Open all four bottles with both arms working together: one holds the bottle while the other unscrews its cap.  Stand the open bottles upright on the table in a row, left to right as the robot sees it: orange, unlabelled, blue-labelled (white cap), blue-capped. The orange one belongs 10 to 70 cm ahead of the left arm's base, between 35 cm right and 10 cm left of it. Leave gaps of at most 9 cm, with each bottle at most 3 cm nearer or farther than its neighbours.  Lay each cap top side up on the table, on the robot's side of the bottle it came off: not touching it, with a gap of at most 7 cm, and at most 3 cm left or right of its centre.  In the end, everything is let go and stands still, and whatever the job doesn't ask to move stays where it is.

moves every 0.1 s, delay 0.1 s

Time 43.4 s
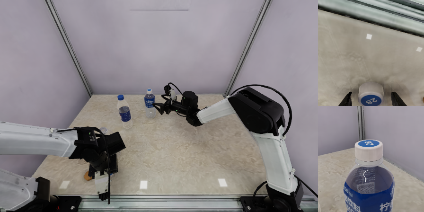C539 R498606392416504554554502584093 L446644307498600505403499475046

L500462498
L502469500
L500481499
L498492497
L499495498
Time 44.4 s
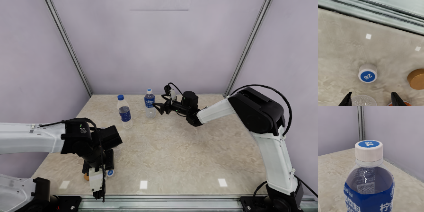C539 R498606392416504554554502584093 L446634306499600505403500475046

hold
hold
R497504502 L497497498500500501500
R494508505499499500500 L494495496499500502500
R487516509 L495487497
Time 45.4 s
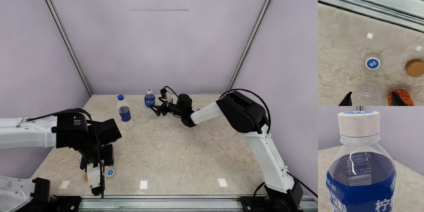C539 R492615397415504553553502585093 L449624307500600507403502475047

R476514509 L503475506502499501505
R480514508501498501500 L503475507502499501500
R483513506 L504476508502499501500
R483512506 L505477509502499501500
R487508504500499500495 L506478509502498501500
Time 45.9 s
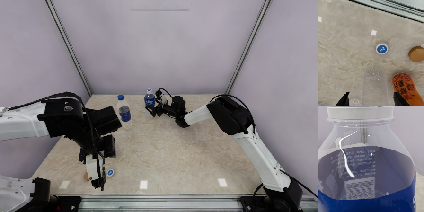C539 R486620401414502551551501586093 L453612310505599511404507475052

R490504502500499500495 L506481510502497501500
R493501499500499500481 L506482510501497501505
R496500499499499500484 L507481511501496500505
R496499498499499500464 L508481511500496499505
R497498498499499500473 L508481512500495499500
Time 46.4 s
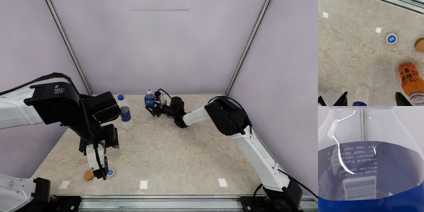C539 R485621401414502551551501586065 L457601313509599514405512473057

R498496499499500499482 L508482512499494498500
R498494500498500498483 L507482513498493498500
R497479496499501497483 L507482514498493497500
R495465491500501497484 L508482514497493496500
R491449473503500497490 L509482513497494495500
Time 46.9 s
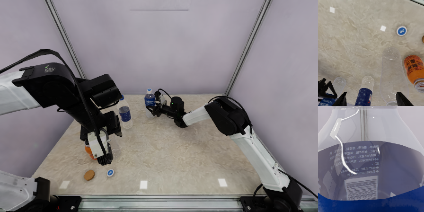C539 R485621400414504551551502586064 L461591318513598517407519468058

R485433456508500499490 L510482513497494495500
R481436437511499500490 L511482513497495494500
R480445427512499501490 L512483513497496494500
R482466425512500502490 L511486513498497495500
R485479428511501503490 L511488512499497495500
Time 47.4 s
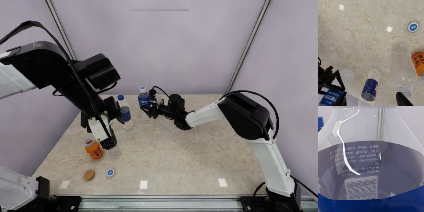C539 R478605376411503546546495589064 L464581322521596519411527463058

R487489432510503504490 L510493511499498496500
R488491433510503505490 L508497510499498497500
R487495435507503501490 L507501509
R486500437504503497490 L506504507
R488497446502503495490 L505505506
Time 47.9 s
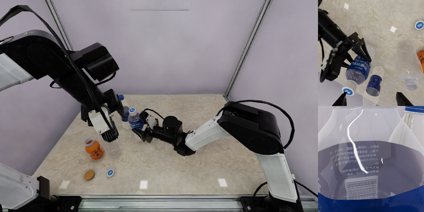C539 R471615345410507542542489590064 L465577324523595521412529463058

R490495454501503495490 L505505505
R494492469501503497490 L505505505
R496492480501502499490 L505505505
R499492492 L504503504
R501491499 L503500503
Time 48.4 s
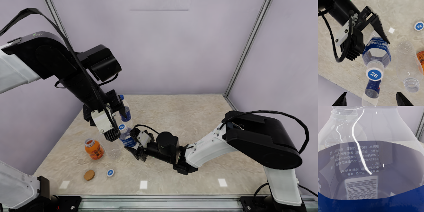C539 R467616330409511541539487591064 L466579325522596518412527461058

R501491502 L503499502
R501490501 L502499502
R500490501 L502499501
R500490501
R500490500
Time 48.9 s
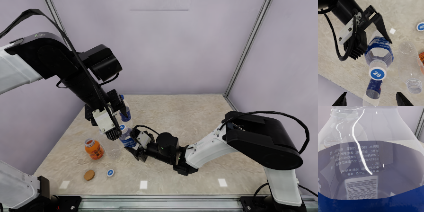C539 R468616330410511542541487590064 L467579325523595519413529461058

R500491500
R499494499
hold
R499502499
R499502500
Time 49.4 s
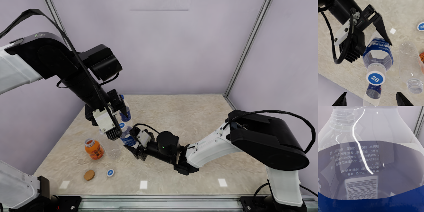C539 R468613330410510543541486590064 L467579325523595519413529461058

hold
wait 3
L499512502497499504500
L499524505495499507500
L500533505492499510500
L500540505491499513500
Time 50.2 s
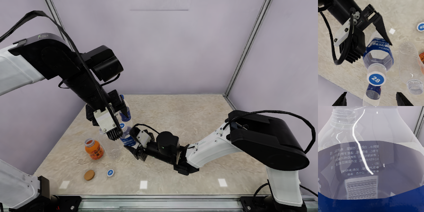C539 R468613330410510543541486590064 L467582326520597517412525460058

L501533504492499510500
L500523503495500507500
L499512501497500504491
L498506501498500502491
L498505501498500502482
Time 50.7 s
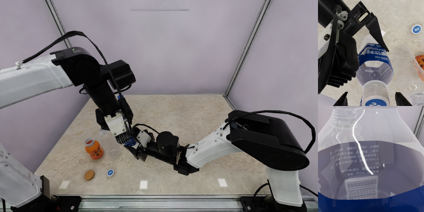C539 R468613330410510543541486590064 L468589327513598511411517458050

L498505501499500502488
L498506500499500502492
L498505500
L498505500
L498505500
L498505500499500502483
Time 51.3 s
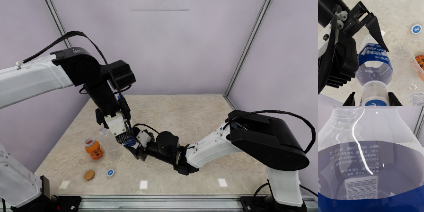C539 R468613330410510543541486590064 L468589327513599511411516458038

L498505501499500502484
R500502500 L500503501499500501489
L501502501500500500493
L501501501500500500493
L501500501500500500493
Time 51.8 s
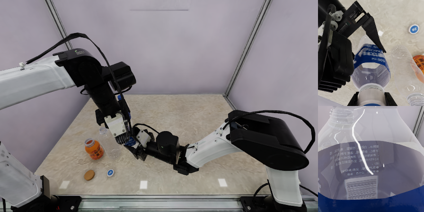C539 R468613330411510544542486590064 L467590327511599510410514458029

L501500501498486498487
L501500501496471497490
L502499500494452494490
L501499500492437493490
L501498500491425491490
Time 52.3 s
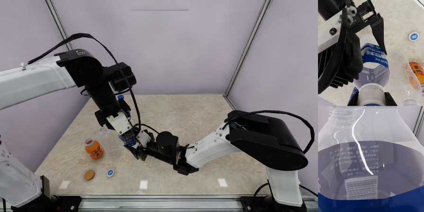C539 R468614330411510543542486590064 L467590327511599510423514437029

L501497500490417490490
L501495500490416489490
R500498499 L501494500490417489490
R500498499 L501492500492425489490
L501490500493432489490
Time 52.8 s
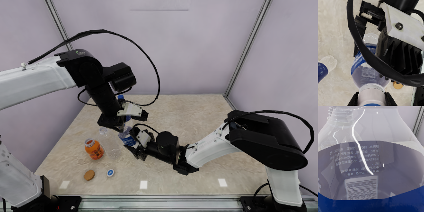C539 R468614331411510544542486590064 L467591327511599509513507401029

L500481500498453489490
R500497499 L500473500502470488490
R497503499496500510490 L500465500505484490490
R495509499490499519490 L499459499506491491490
R496514499490500517490 L498459499505495493490
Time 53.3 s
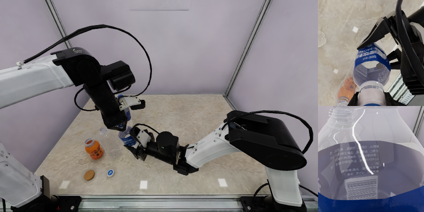C539 R467613331410504544543490590064 L467587327515598510550501413029

R498519499491499510490 L495466498504497496490
R500511499493500505490 L493478496502498499490
R500505500495500503490 L492487495
R500511500495501500490 L493491496
R500517500495501498490 L495492497
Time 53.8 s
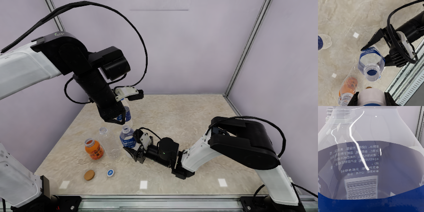C539 R466617330409499542542497591064 L467580327518597513551501414029

R500518501495501498490 L496491498
R500515501495501498490 L496491498
R500512501495501498514 L496492499
R500510501496501499506 L497495499
R500509501496501499500 L497497499
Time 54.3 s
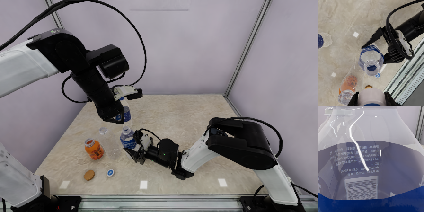C539 R466619330409500542542497591069 L467579327518597513552501415029

R500510501496501499500 L498497500
R501511501496501498500 L499497500
R501510501497501498500 L499497500
R501508501498501498500 L500497500
R501506500498501498524 L500498500
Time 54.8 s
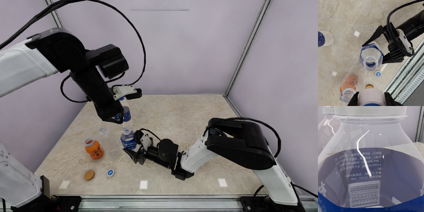C539 R466620330409501542542500591070 L466579327517598513553502415029

R500506500499500498524 L500498500
R501505500499500498516 L500498500
R501504501
R501503501
R501502501
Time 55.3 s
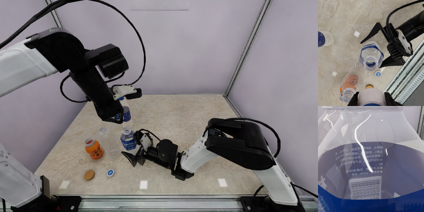C539 R466621330409502542542501591093 L466579327518597514553502415029

hold
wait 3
R506498499 L505503497501506499490
R512496497500500498500 L509505495502512499490
R521495486499499497500 L510516486502524501490
R528489477499497497500 L511527476502535504490
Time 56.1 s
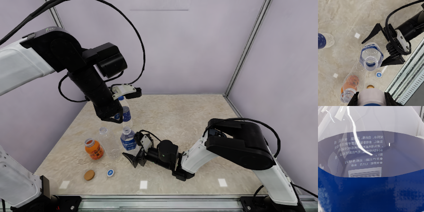C539 R469625329410507542542500591093 L466578326519597515547504412029

R537471478498493501500 L511540471503544508490
R541458481497489504500 L513545471506549509490
R542449501494486506500 L514548473507551509490
R540445519491484508500 L515550475509552508490
R526450545490487508500 L514550479509552508490
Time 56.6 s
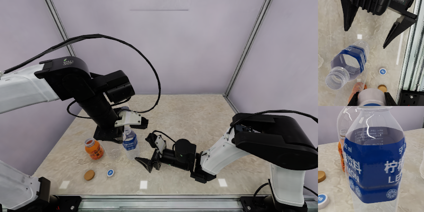C539 R482617325407510534535504594093 L468593315514599508500508400029

R513460554488489506500 L513551482510553508490
R490474561492496501500 L512551484509553508490
R475479568497503499500 L510552485507554508490
R460492565501509495500 L508553487504554508490
R454509561503513490500 L506556489501554508490
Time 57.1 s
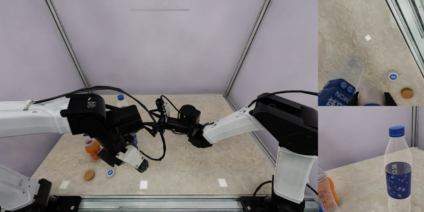C539 R481597354406501534534513593093 L471612306509599509436513424029

R456520550504516488500 L504560495498552509490
R460521542507517488500 L502564498496550509490
R469514523507513491500 L502562503495542508490
R474504509506508494500 L501559505493534506490
R487498504505505497500 L495547504494521505490
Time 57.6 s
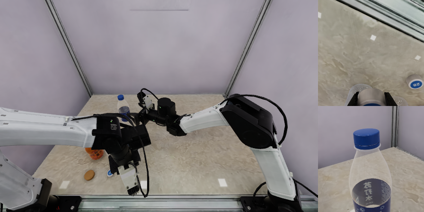C539 R466604368413509548548505588093 L472631307502600506406504466029

R494493504504504499500 L489538498494512505490
R499494505504503499500 L488530493495506504490
R499496503503502499500 L490527492495504504490
R499496502503501499500 L492527493495502504490
R499495502503501500500 L492527493494502504490
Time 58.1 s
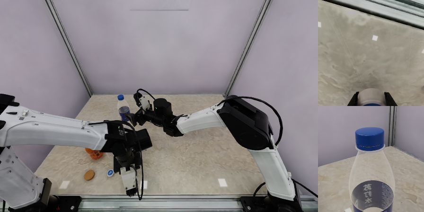C539 R465604368414509550550503586093 L472639308502600505403503475029

R498495502 L491524492494501504490
R499496501 L490522492494501504490
R499498500 L490518492495501504507
L489517491494501504500
L488516491494501505500
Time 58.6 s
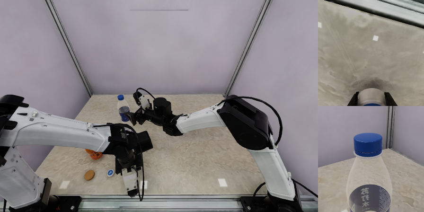C539 R465602369414508551551501586093 L473642309503600505403504475030

L488515491494501505500
L488515491494501505500
L488515491494501505514
L489513492495501505505
L493508494497500503500
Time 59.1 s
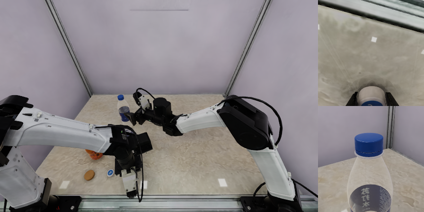C539 R464602369414508551551501586093 L471644308500600503403501476036

L497502497498500501495
L498500498
L498500498
L498500498
L498500498500500501512
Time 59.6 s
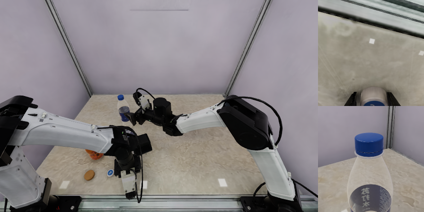C539 R464602369414508551551501586093 L470646307499600501403499476035

L498500498500500501512
L498500498500500501508
L498500499
L498500499
L498500500
L497491499
L496482498
L496472497
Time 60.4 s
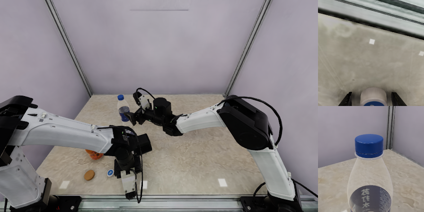C539 R464602369414508551551501586093 L469645306498600500403498476046

L499461498
L505464501502500497500
L510472503503500495500
L509483503502500496500
L509488503502500497500
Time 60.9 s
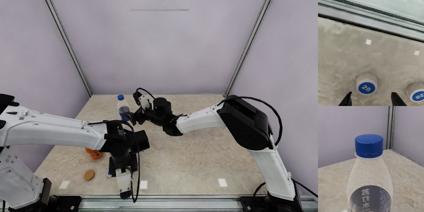C539 R464602369414508551551501586093 L467639305495600499403495476046

L510488503502500496500
L511488504502500495500
L511489504503500495500
L509491503502500496500
L506494502502500497500
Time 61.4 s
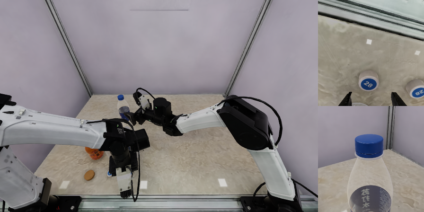C539 R464602369414508551551501586093 L468636306498600500403498476046

L503498501
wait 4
R497505501 L496499499500500502500
R494509503499500499500 L493496498
R488515506 L494488499501500503500
R483515509 L495480500502500503500
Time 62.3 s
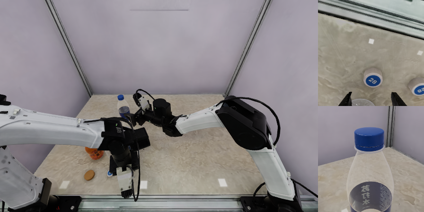C539 R464607369414510550551501586093 L469635305499600500403499476046

R479509512 L498474502503501503500
R478506513 L500470504505501503500
R478504513 L500469505506502503505
R479506513 L500470505507502503505
R481508512501500501500 L500471506507502502505
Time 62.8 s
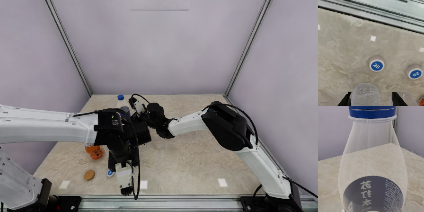C539 R457613373414509550550501586093 L471625306500600504403501477049

R483509511 L501471508507501502500
R486507510501500501500 L502471509506500501500
R487504509 L503471509506500500500
R488501508501500502500 L503472508505499500500
R488500507 L503472507504499499500
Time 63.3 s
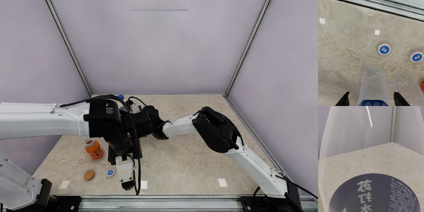C539 R451619376414507550550501587093 L475613309503599512402506479052

R491498506501500502495 L504471507502497498505
R494496504501500501495 L504472508501496497505
R498492501500500500473 L503473509500495497500
R500487500500501500476 L502474510499494496500
R500486500500500500460 L502475512498494496500
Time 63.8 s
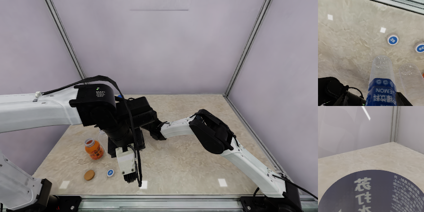C539 R449621377414506550550501587066 L479601311510598515404513477056

R501485500500501500473 L502476513497493495500
R501481499500500499482 L503476513496493494500
R500477499501499499484 L504478512495493494500
R503456496503498500484 L505479512495494494500
R506435493506497501484 L506480512495494494500
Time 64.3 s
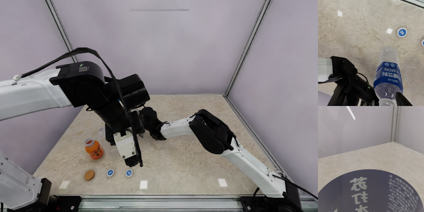C539 R449621377413507550550501587056 L480590315518597516407523470056

R523423481509495501490 L507483512496494495500
R538412471512493503490 L508484513496495495500
R552422460513492504490 L508484514497495495500
R557431457514492506490 L508483515498495494500
R559450455512494506490 L508485514499496495500
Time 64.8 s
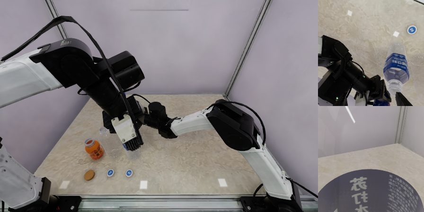C539 R463607364410509544543494590056 L482578320528594518412533465056

R561466457510496505490 L508488513499497496500
R561485459508499501490 L509494511499498497500
R559495460506501499490 L508499510498498498500
R541497456507503494490 L506504508
R523495452508504489490 L506506507
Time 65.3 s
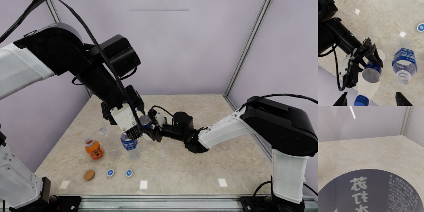C539 R487613345410517541540490591056 L483572322533592520415538464056

R507486457509504491490 L505507507
R504486464508504492490 L506507506
R509492483505505495490 L506507506
R511499494502505497490 L505507506
R510498501501504498490 L505506506
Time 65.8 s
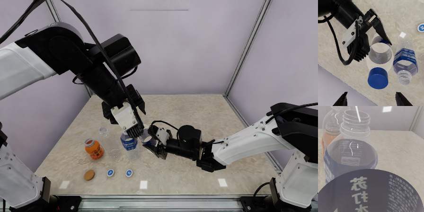C539 R488612329411522541537481591056 L484573323532593519415537463056

R507493504502504500490 L503503504
R504488504502503501490 L502500501
R504487504502503501490 L501498500
R503487504502502501490 L501498500
R503487503502502501490 L501498500
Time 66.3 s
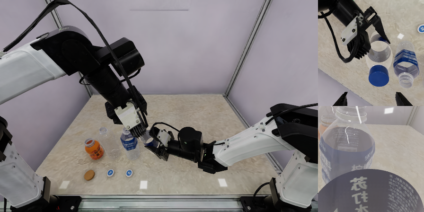C539 R489613329412523542539480590056 L484575324531593518415536461056

R503488503 L501498500
R502493502 L501498500
R501499502 L501498500
R500503501 L501498500
R500503501
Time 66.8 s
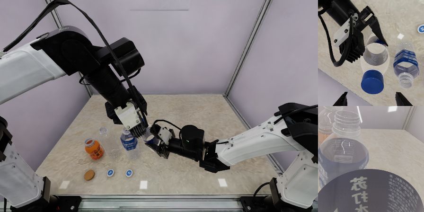C539 R490610330413521544540479589056 L484575324531593518415536461056

hold
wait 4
L501507501499500503500
L502515500498500505500
L503521501497500507500
L504527502496500508500
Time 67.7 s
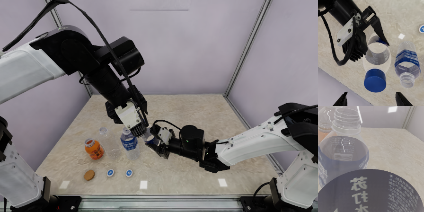C539 R490610330413521544540479589056 L485575324532593518415536461056

L504526502496500508500
L503521502497500506500
L501515500498501505493
L500512500498501504493
L499512499498500504483
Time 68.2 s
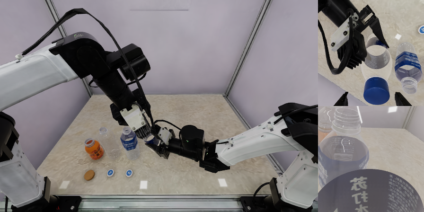C539 R490610330413521544540479589056 L486578325529594516414533461050

L499512499498501504488
L499512500498501504492
L500511500499501504500
L500510500499500503500
R499498500 L500507500
